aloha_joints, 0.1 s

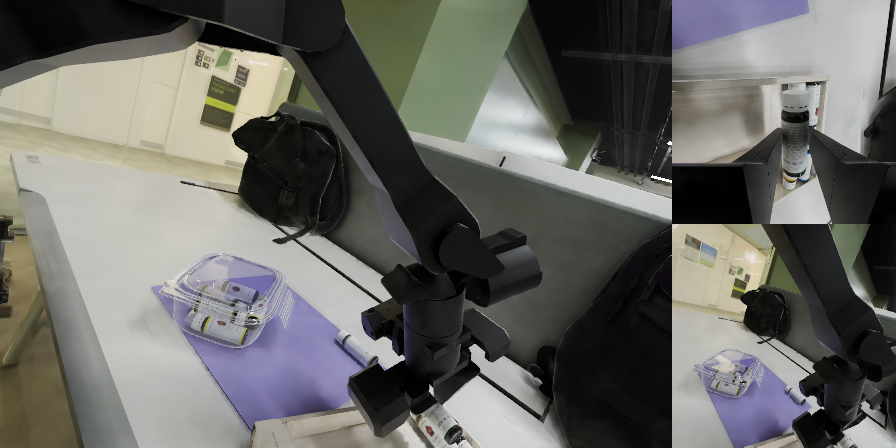R joints -27 138 105 -26 -5 -99, 518 -251 69, 49 -15 -86, 82 -25 51, 20. Camera 129 -321 318, 77 60 -23, 64 -69 34
[-0.477, 2.405, 1.824, -0.460, -0.091, -1.729, 0.24]

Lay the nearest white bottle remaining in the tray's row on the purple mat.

[-0.476, 2.384, 1.836, -0.497, -0.093, -1.731, 0.19]
